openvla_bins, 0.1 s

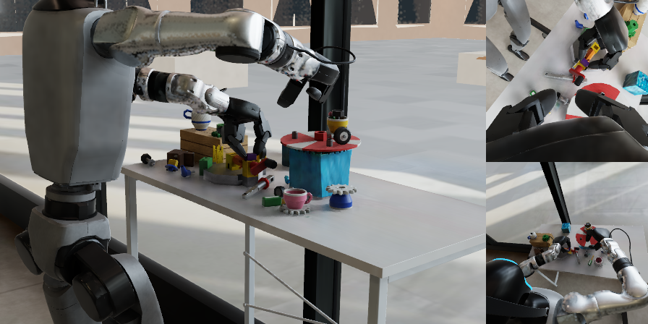R 82 -114 1277, -47 64 60, 36 -48 80, 21, tips -25 65 124, -24 92 117, -53 38 50. L 13 -16 1434, 21 96 -19, 88 -10 46, 20, tips 21 70 121, 22 94 123, 50 39 48. Camera 372, 1 -97 -22

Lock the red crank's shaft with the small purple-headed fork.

128 128 128 128 128 128 72 128 128 128 128 128 128 128 128 128 128 128 128 128 128 128 114 129 124 129 129 130 129 128 128 128
